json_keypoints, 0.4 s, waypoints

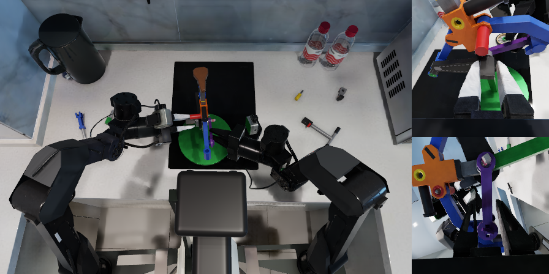R 329 -43 187, 43 89 -17, -34 -2 -94, 21. L 371 26 207, 20 -93 -30, -97 -13 -21, 15. Camera 74 -20 929, 32 0 -95, -4 -100 -1
{"right": {"points": [278.2, -149.7, 207.4, 336.3, -42.7, 205.9, 322.4, -43.4, 167.8]}, "left": {"points": [347.3, 137.5, 243.0, 353.8, 23.1, 203.0, 388.1, 27.9, 210.7]}}

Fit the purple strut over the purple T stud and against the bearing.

{"right": {"points": [274.9, -158.8, 211.2, 333.3, -52.1, 210.0, 320.0, -52.7, 172.6]}, "left": {"points": [347.4, 137.7, 242.9, 361.3, 24.3, 204.7, 380.7, 27.0, 209.0]}}
